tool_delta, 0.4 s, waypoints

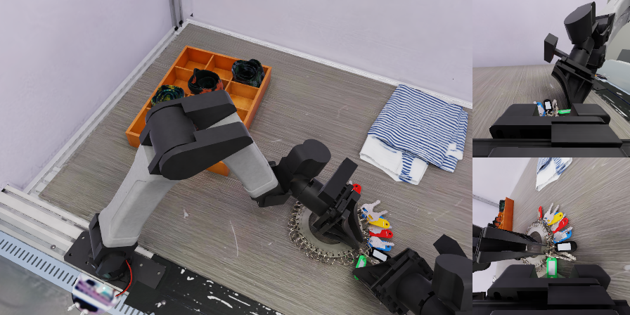R 249 697 211, -26 63 74, 63 68 -36, 18. L 252 693 280, 78 18 -60, -60 -3 -80, 17. Camera 719, 1 82 57, 100 -1 0

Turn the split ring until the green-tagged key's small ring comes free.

R506500500499502500482 L500498497502500499500
